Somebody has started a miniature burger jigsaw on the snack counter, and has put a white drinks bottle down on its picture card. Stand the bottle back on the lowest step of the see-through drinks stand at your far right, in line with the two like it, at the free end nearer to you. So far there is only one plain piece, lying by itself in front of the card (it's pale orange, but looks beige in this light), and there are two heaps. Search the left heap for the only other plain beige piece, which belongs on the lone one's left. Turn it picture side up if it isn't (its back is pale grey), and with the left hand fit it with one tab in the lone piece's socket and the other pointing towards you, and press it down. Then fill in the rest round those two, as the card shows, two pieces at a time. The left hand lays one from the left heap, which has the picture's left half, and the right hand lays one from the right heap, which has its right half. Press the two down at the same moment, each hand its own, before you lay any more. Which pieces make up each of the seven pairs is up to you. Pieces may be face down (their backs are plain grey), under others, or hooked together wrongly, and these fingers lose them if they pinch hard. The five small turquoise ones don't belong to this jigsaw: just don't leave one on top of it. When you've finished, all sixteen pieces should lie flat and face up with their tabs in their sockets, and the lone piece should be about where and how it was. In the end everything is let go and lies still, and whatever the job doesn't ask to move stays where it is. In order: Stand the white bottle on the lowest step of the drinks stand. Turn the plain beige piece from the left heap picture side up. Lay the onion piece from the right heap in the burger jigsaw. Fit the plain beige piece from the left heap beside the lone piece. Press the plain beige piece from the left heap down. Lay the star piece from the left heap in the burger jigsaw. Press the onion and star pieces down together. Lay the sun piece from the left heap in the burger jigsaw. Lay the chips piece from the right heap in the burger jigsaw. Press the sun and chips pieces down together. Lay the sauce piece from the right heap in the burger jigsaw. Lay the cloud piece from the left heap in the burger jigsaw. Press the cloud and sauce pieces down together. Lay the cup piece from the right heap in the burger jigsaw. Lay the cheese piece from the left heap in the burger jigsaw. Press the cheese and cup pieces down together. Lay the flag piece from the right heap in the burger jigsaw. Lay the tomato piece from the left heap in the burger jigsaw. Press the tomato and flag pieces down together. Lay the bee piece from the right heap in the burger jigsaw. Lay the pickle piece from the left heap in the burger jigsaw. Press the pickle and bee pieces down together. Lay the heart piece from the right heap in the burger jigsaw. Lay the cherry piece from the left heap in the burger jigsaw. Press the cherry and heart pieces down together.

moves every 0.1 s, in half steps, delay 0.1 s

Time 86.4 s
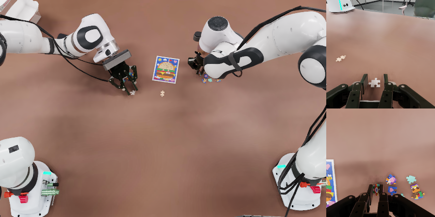C570 R540822411493600501599507489017e610680352 L466823387546553429416500445032e356721372

L508518502
L508518502
L510518503
L511516501
L511512501
L507508504
L506508506
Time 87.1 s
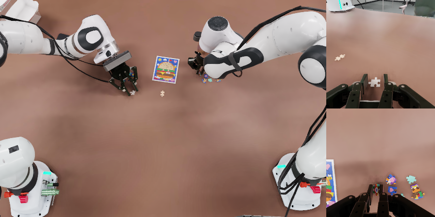C570 R540822411494600501599507489017e610680352 L466824387546553429416500445032e357721372

L504508505
L504508505
L504508505
L504508505
L503508504
L503508504
L503508504
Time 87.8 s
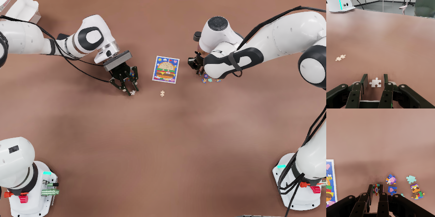C570 R540822411493600501599507489017e610680352 L467824387547552429416500445033e357722372

L501508503
L501508503
L501508503
L499508502
L499508502
L499508502
L499508502
L499506502502500501490
L499502502502500501490
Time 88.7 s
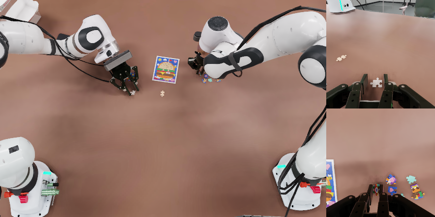C570 R540822411493600501599507489017e610680352 L467824387547552429416500445032e357722372

L499502502502500501491
L495498502
L495498502
L495498502
L495498502
L495498502
L495492502
L495486502
L495478502
L495470502
L496470500
L492470498
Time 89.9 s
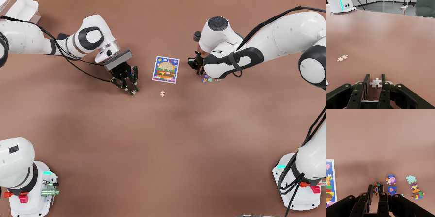C570 R540822411494600501599507489017e610680352 L468824388548552429417501445023e357722372

L491472495
L489472494
L489472494
L489472494
L489474494
L486478492
L486484488
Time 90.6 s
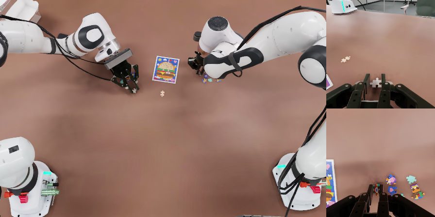C570 R540822411494600501599507489017e610680352 L468822389548553430417502445023e357721372

L489490487
L494496490
L500498496
L505500498
L506500501
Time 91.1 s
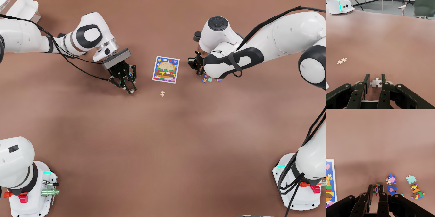C570 R540822411494600501599507489017e610680352 L466821387546553429416501446023e356719371

L505500503
L505500503
L505500503
L505500503
L505500503
L505500503
L505500503
L505488503492490511500
L504476502485482524500
L501474503477472538500
